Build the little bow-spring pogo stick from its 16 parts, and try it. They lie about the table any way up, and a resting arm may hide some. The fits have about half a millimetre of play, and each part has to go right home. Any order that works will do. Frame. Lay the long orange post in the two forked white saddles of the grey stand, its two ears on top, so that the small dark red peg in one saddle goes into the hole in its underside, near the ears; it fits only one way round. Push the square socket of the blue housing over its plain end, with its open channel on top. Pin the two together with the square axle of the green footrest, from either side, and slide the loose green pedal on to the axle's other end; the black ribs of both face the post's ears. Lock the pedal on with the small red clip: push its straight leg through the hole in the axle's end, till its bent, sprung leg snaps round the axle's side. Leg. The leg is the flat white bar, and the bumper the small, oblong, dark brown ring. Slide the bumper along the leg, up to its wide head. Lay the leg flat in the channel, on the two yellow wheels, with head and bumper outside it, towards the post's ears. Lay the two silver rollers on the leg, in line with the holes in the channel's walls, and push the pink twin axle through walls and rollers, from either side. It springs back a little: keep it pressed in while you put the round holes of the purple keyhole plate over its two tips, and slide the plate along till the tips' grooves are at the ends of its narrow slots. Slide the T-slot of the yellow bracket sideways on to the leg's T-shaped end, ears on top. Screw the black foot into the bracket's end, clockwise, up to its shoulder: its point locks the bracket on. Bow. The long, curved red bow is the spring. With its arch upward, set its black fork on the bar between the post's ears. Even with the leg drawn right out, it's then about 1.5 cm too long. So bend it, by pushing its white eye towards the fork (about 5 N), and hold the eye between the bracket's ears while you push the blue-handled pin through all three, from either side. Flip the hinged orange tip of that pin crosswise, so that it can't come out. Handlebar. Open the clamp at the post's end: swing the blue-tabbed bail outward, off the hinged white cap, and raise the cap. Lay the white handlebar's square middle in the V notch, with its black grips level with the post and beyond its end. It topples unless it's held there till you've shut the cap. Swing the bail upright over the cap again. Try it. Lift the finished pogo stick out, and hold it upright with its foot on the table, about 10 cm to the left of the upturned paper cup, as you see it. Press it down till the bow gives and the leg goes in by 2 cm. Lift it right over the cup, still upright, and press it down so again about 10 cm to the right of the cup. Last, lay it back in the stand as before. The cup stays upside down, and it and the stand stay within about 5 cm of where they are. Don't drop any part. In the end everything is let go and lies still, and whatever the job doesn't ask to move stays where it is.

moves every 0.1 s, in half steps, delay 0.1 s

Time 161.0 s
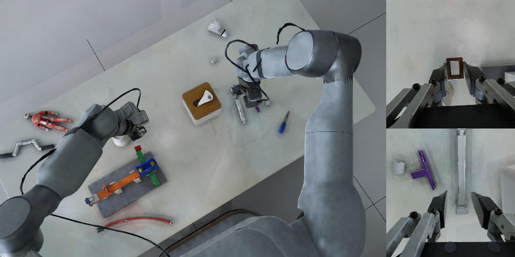C576 R545826362499600505402500479037e568668330 L455821331519597514552502415023e406708244

L556536522500510500490e543510547
L529524515499506502490
L507528509
L502536505
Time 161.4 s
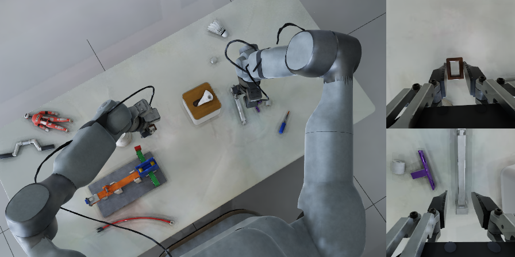C576 R545826362499600505402500479037e568668330 L463827335520597513548502413023e412710250

L504536500500502500490
L504528502
L503522503
L503518503
